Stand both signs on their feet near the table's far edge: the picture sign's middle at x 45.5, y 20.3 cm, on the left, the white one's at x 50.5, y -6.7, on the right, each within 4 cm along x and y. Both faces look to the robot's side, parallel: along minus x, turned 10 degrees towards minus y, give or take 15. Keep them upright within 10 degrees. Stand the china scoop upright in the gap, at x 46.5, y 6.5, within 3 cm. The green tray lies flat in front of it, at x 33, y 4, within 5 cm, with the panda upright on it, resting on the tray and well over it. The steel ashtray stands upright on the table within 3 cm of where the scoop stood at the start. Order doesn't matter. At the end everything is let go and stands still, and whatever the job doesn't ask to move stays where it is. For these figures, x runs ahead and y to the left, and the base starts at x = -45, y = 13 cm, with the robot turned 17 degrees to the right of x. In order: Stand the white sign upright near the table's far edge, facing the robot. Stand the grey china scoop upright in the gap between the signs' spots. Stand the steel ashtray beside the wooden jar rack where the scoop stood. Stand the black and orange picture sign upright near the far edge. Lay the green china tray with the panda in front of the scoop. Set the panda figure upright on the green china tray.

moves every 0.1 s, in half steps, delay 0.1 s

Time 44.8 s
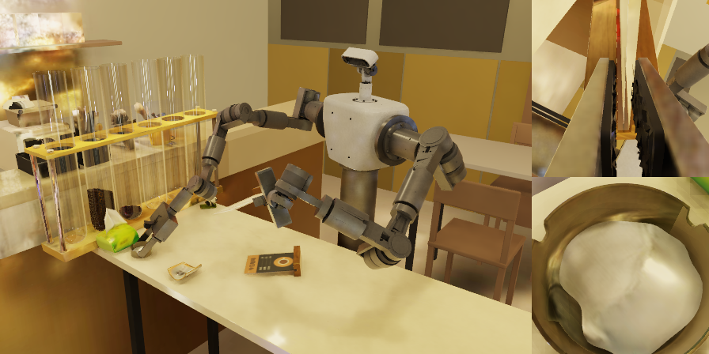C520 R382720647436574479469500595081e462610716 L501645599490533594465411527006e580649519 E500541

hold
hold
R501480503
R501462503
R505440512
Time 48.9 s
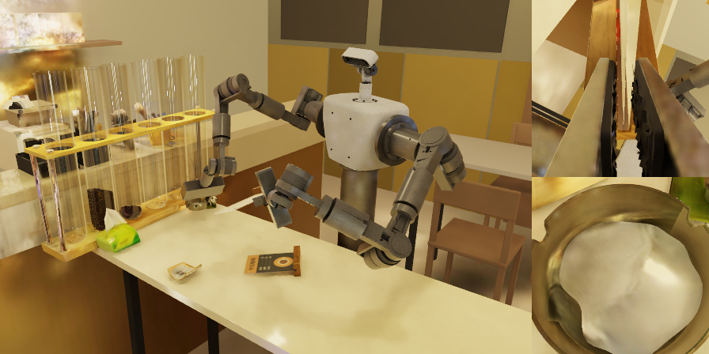C520 R423710733470574560590500544081e458587727 L501645599490533594465411527006e580649519 E500541

R496510503
R493522505
R492528507
R495518504
R498518504
R497524501
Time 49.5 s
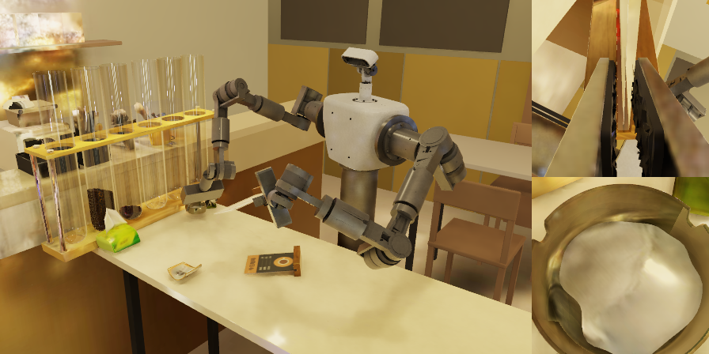C520 R422715734470574561590500544081e457591727 L501645599490533594465411527006e580649519 E500541

R497520501
R500514500
R500510500
R500508500
R500508500
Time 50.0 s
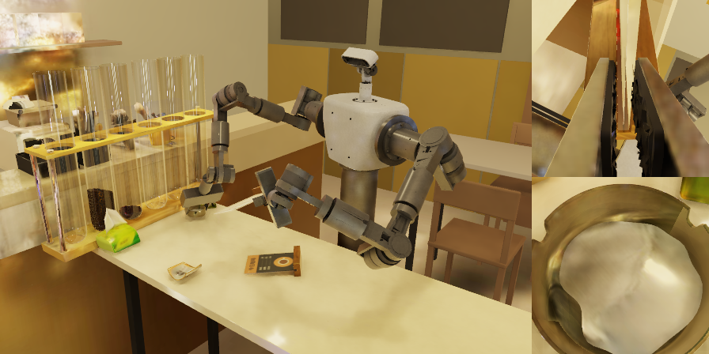C520 R422719734470574561590500544081e457594727 L501645599490533594465411527006e580649519 E500541

R500508500
R500506500
R500502500500500500514
R500500500500500500514
R500500500500500500509
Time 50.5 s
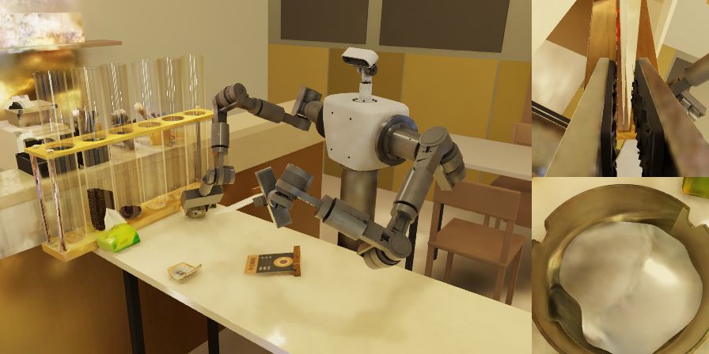C520 R422720734470574561590500544095e457595726 L501645599490533594465411527006e580649519 E500541

hold
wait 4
R503478499
R505456498
R506426496
R509404496
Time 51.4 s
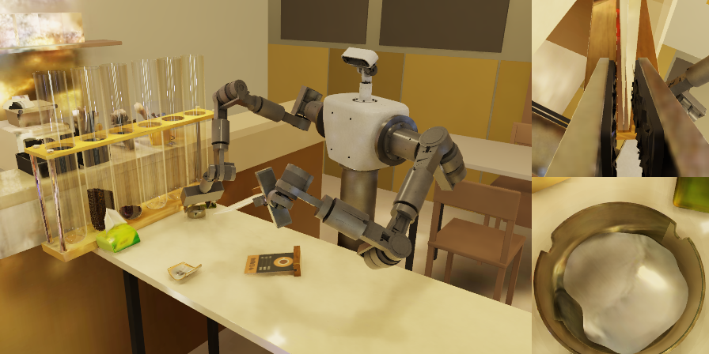C520 R423712734470574561590499544094e458588728 L501645599490533594465411527006e580649519 E500541

R506400496
R506406496
R506430496
R505450498
R501474498
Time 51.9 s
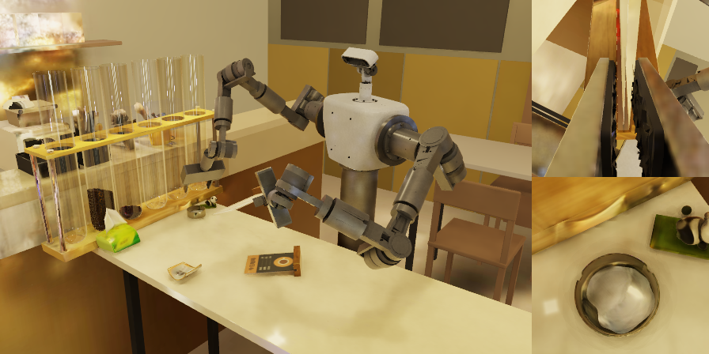C520 R425691733470574561590500544094e462572731 L501645599490533594465411527006e580649519 E500541

R500494500
hold
hold
L493504501e499502502
L475514505499498506494e492504507
L448524509497494514494e486508515
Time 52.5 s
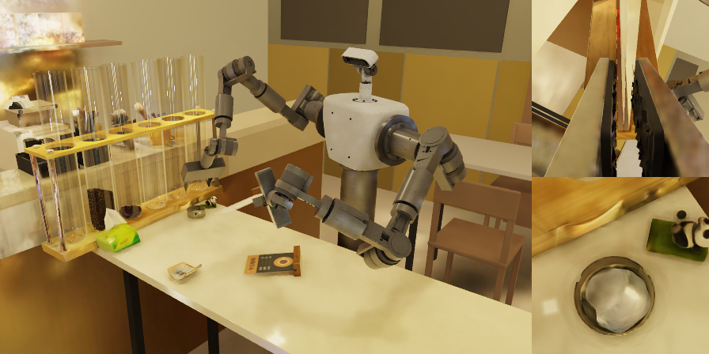C520 R425690733470574561590500544094e463570732 L499646599488533594467410528006e579649521 E500541

L425538515494490520494e477510522
L405550519491490527494e469512529
L391562520486488531494e461512536
L381570522480488535494e458512542
L375578524475490539494e455512549
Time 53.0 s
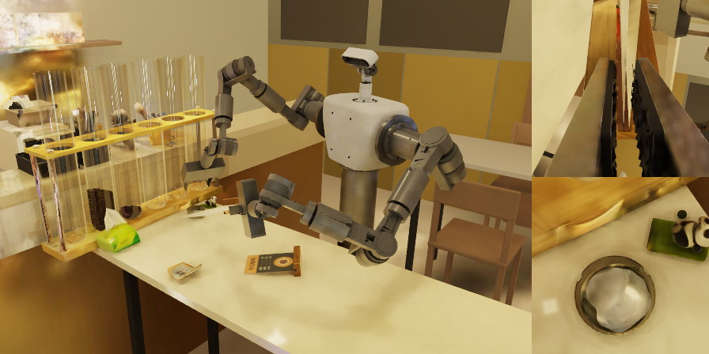C520 R425690733470574561590500545094e463570732 L473660603470538587488408536006e571652528 E500541

L373582525471492544494e453512552
L375586524466494545494e454510555
L381584522461496545494e454510559
L389578524456498547494e456508560
L397570526453502548494e459506562
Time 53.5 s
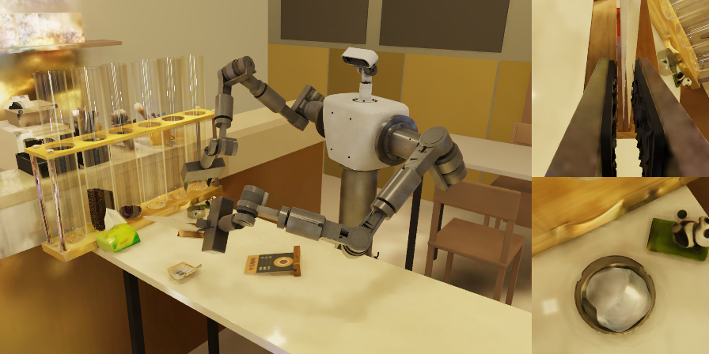C520 R425690733470574561590500544094e463570732 L440683608447547570523428566006e559654543 E500541

L408558527451506547494e459504562
L417546527452508545494e463500560
L427536528454510542494e466500557
L438524529458510537494e471498552
L450516528463510533494e476498546
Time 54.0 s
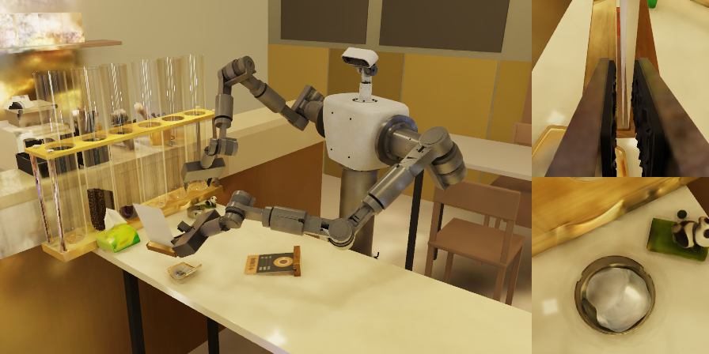C520 R425690733470574561590500544094e463570732 L419695615432550554550477584006e551655557 E500541

L460510525469510525494e481498537
L472504519477508518494e485498528
L485500512487504511494e494500515
L494500504495500504494e498502504
hold
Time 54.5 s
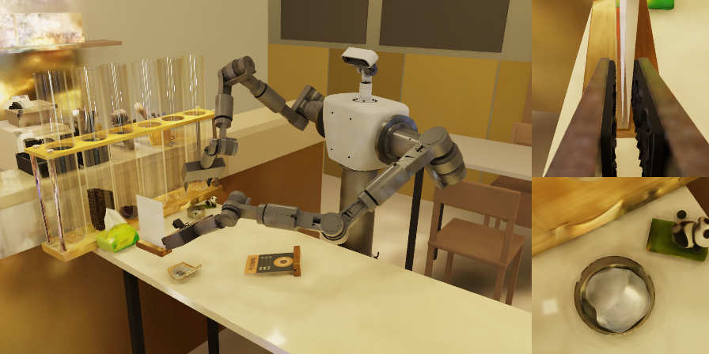C520 R425690733470574561590500544094e463570732 L413696619428549549556500583006e548655563 E500541

hold
hold
hold
L500512500
L500524500
L499528502
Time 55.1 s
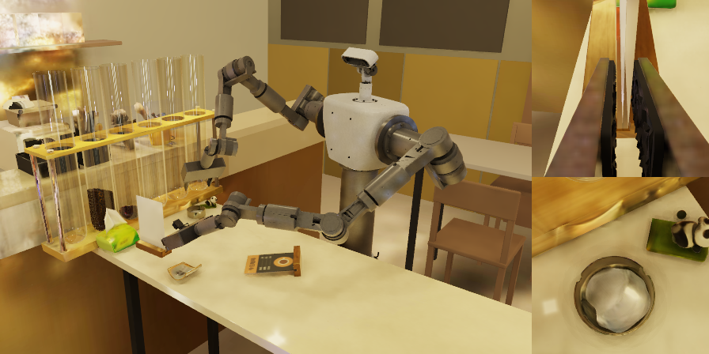C520 R425690733470574561590500544094e463570732 L413699618428549548556501583006e548655564 E500541

L499526502
L500526500
L500530500
L500530500
L502520501
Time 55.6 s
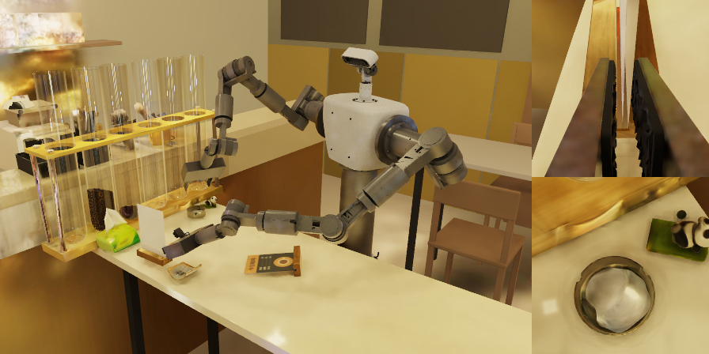C520 R425690733470574561590500544094e463570732 L413706619428549549556501583006e548658567 E500541

L501520503
L499526502
L500518500
L500510500
L500508500
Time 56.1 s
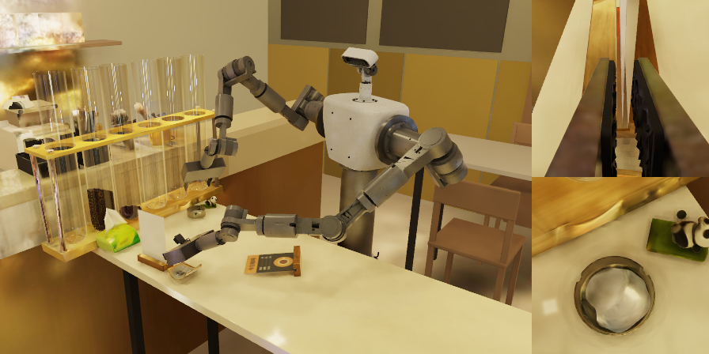C520 R425690733470574561590500544094e463570732 L413711619428549549556500583006e548659570 E500541

L500508500
L500508500
L500508500
L500506500
L500504500500500500530
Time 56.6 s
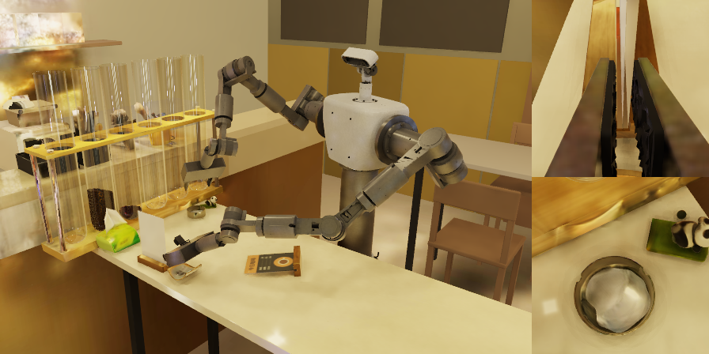C520 R425690733470574561590500544094e463570732 L413712619428549549556501583006e547659570 E500541

L500502500500500500530
L500500500500500500516e498492495
Le498492495
hold
hold
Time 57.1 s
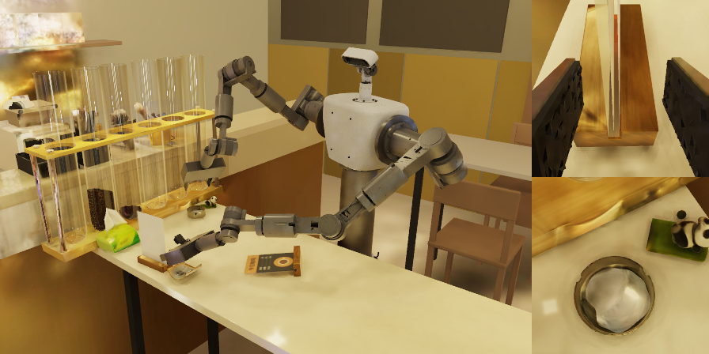C520 R425690733470574561590500544094e463570732 L413711620428548549556500583036e547659570 E500541

hold
hold
L509488496500500500509
L517474489500500500509
L527460478500502500521
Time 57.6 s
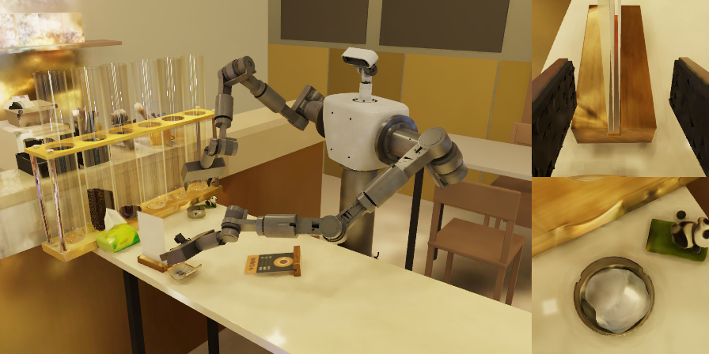C520 R425690734470574561590500544094e463570732 L414708619428548549556500583044e549659566 E500541

L534448473500502500518
L534448473497500501520
L533452474497500501516e532524464
L526466480497500501512e524530488
L518480487500500500507
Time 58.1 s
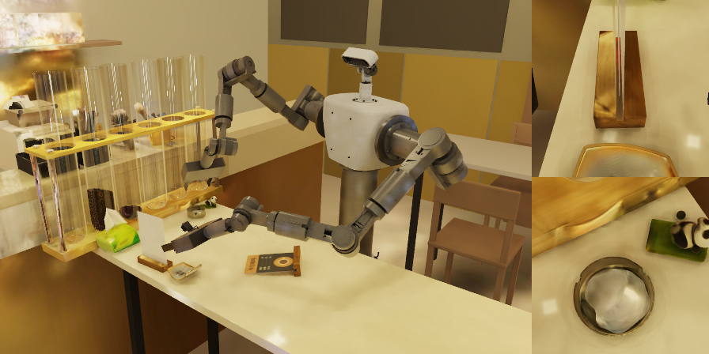C520 R425690734470574561590500544094e463570732 L422695613427548549556500583083e555661554 E500541

L509490496
hold
hold
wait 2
L503504495500498496500e498496499
L510512480503496486500e497492496
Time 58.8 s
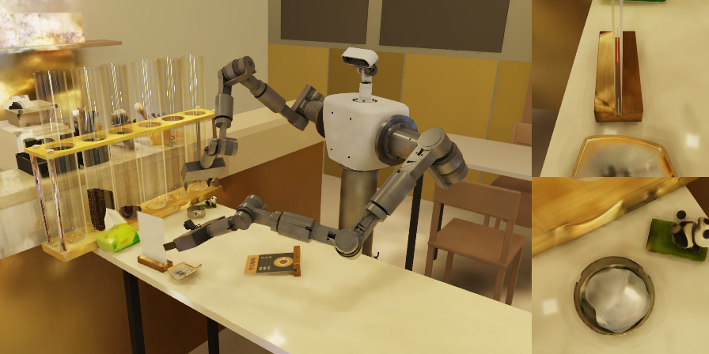C520 R425690734470574561590500544094e463570732 L423694612428548549556500583085e557662553 E500541

L521518464508496475500e495484493
L533520454511494465500e494478490
L547518452514494460500e493472487
L559508458518496455500e492470485
L570498464521500455500e491468487
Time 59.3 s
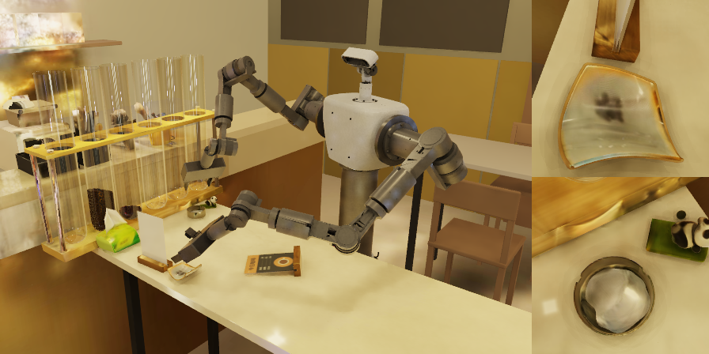C520 R425690734470574561590500544094e463570732 L433699603442563552549476584085e556658550 E500541

L575482476522502457500e493468487
L575474485520504461500e495472488
L567470492518504469500e496476491
L552470495514504478500e497482492
L533480497509504487500e497488496
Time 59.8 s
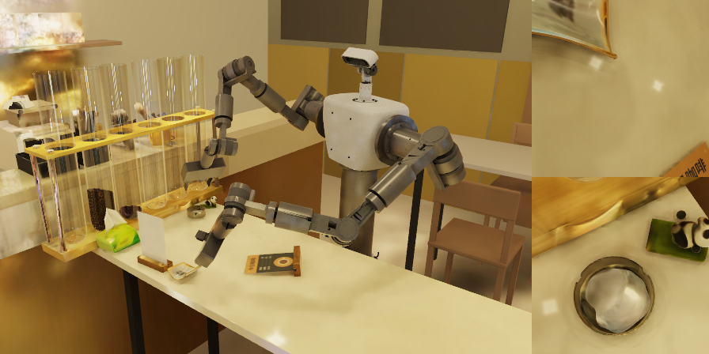C520 R425690734470574561590500544094e463570732 L453694598469569566537445575085e554650547 E500541

L512490499505502496500e498494499
hold
hold
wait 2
L516512508502502492500e499500502
L563536526505508473500e501504503
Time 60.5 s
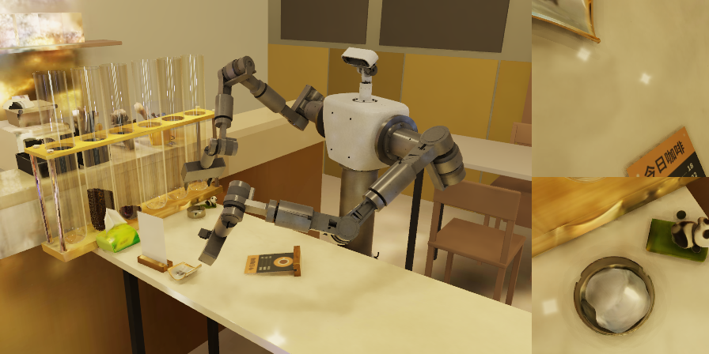C520 R425690734470574561590500544094e463570732 L455692597471568567535442573085e554649547 E500541

L624558543508514450500e503510504
L670564549510520433500e503516504
L696552542510524424500e503516508
L697530529508526423500e503518508
L675510513505524433500e503516508
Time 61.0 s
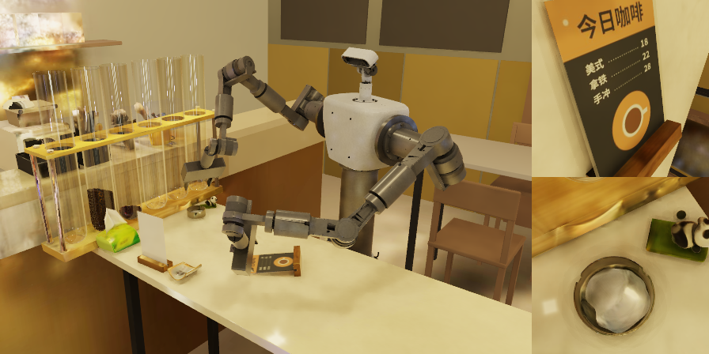C520 R425690734470574561590500544094e463570732 L499706607527563573505424564085e554652548 E500541

L637496500502520447500e505514503
L582494497501514467500e501508503
L530498499500506487500e499502502
L504500500
hold
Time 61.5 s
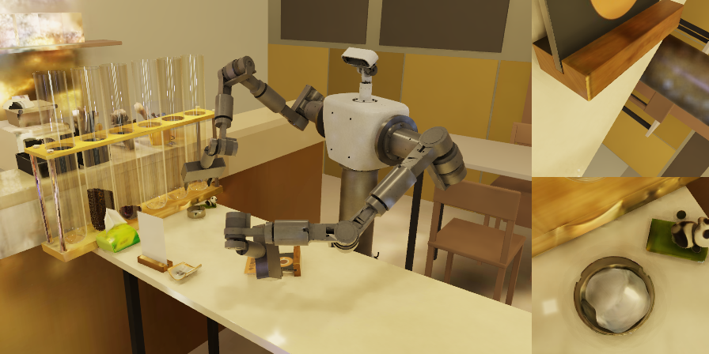C520 R425690734470574561590500544094e463570732 L518706608550552570490424564085e554654549 E500541

hold
hold
L495510502500498500483
L490522502500496500483
L493518501500498500494
L490518502500498500474
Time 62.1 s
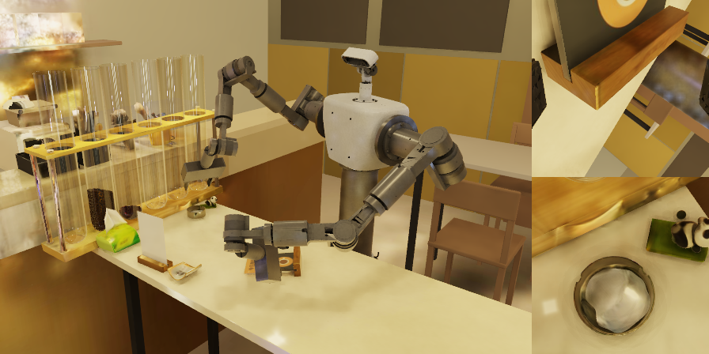C520 R425690734470574561590500544094e463570732 L518708608549552570490424564070e553654551 E500541

L487522503500498500475
L487524503500498500491
L490516502
L492514503500498500486
L490518502500498500487
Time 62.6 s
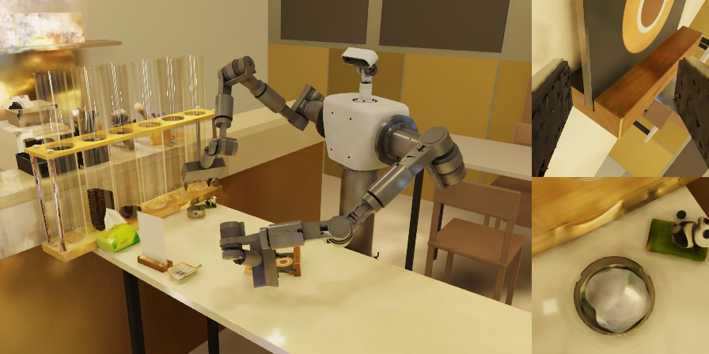C520 R425690734470574561590500544094e463570732 L515713608548552571489423563042e551653555 E500541

L499518511500498500495
L507512522
L511510519
L509510513
L507508513
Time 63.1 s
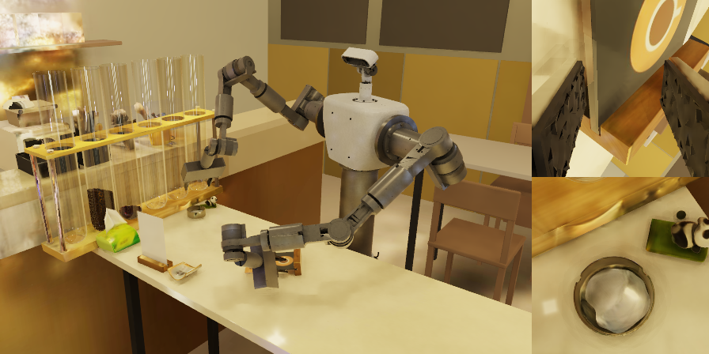C520 R425690734470574561590500544094e463570732 L515716612547552571489423563033e552656556 E500541

L507510513
L507508513
L505504507500500500467
L502502501500500500467
L500502500500500500485
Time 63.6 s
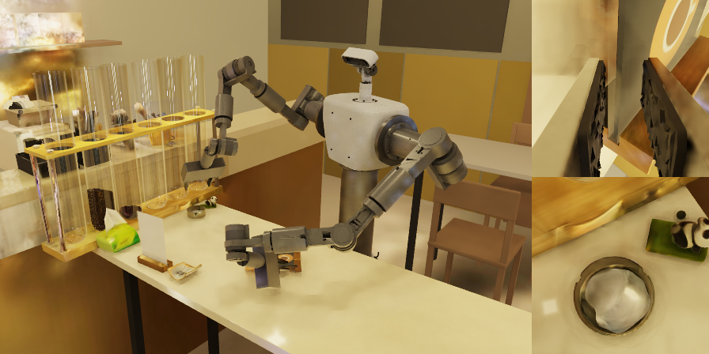C520 R425690734470574561590500544094e463570732 L517717615547551572490422562014e553659555 E500541

L500502500498500499486
L500500500498500499487
hold
hold
hold
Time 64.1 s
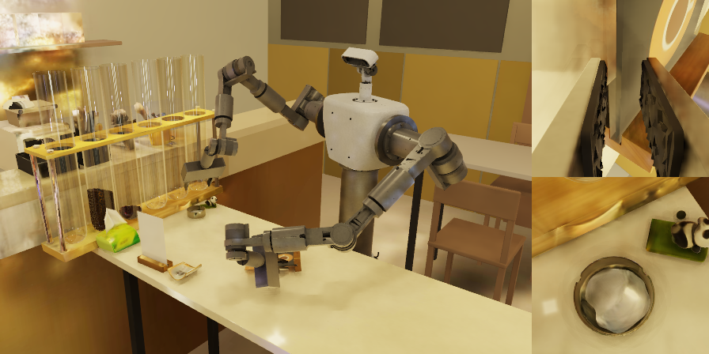C520 R425690734470574561590500544094e463570732 L517717615547552571491422562014e554659555 E500541

L499480506501498498490
L501460512505500498490
L501434516513502502490
L499414520517500502489
L499410515520500501491
L500414509521502502493
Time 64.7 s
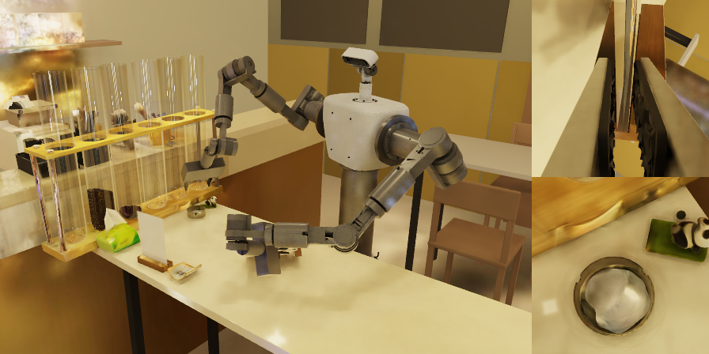C520 R425690734470574561590500544094e463570732 L517701619547543577486418555006e555658552 E500541

L501434507516502504495
L499454506512502504495
L501478503507502504495
L500494500
hold
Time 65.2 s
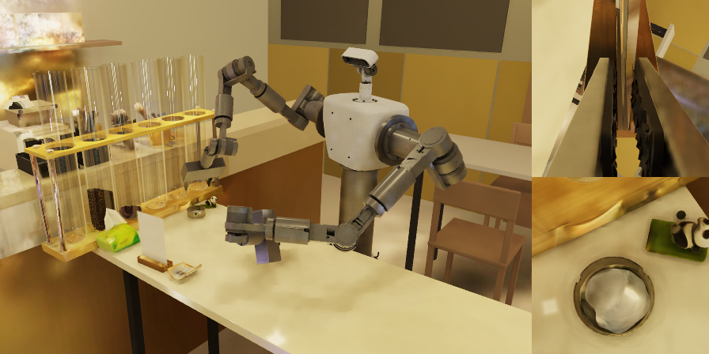C520 R425690734470574561590500544094e463570732 L517691620548538580487414549006e556657550 E500541

hold
L492502498503500511495e504504497
L471510487507494530495e521518486
L439520469507484553495e540534471
L414520445502476571495e558544462
L398512419497470581495e568548458
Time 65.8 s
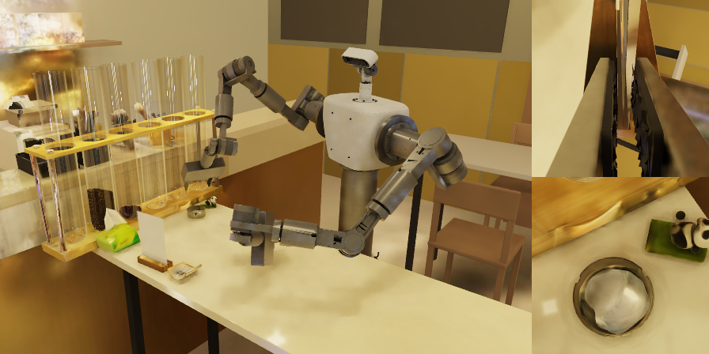C520 R425690734470574561590500544094e463570732 L505694614524548584514412546006e562662546 E500541

L393498394490470585495e572546460
L403482381483470577495e567538465
L429476392482476562495e557532473
L459482425487486538495e535520484
L486492470495494515495e514508494
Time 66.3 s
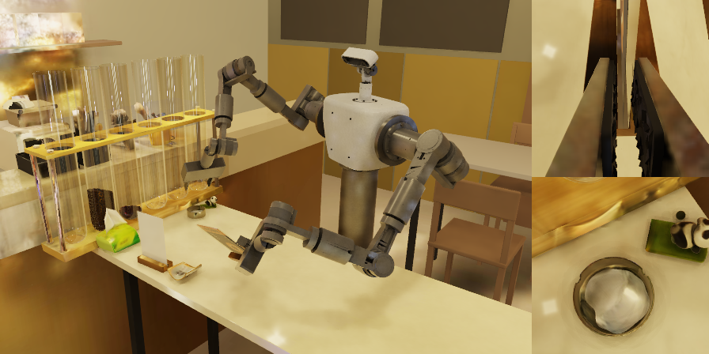C520 R425690734470574561590500544094e463570732 L484691587472557577547438563006e576671538 E500541

L497496496
hold
hold
hold
L493506496497500505495e503502499
L477518488493496514495e513510496
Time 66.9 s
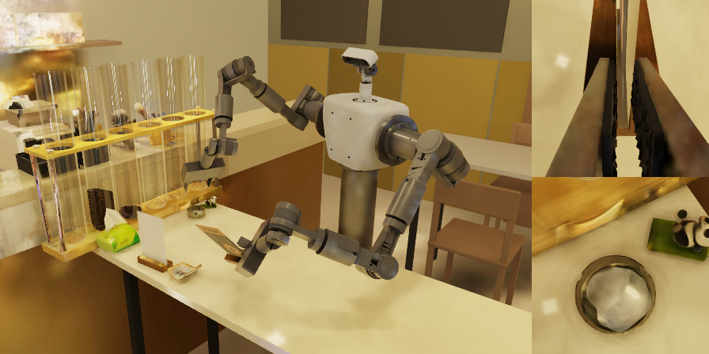C520 R425690733470574561590500545094e463570732 L483691586469557576549440564006e580673536 E500541

L460534477486490527495e530518490
L448542469479488536494e542524488
L447544464475490541494e548526486
L449536463472490546494e550526485
L458528467470492545494e554526487
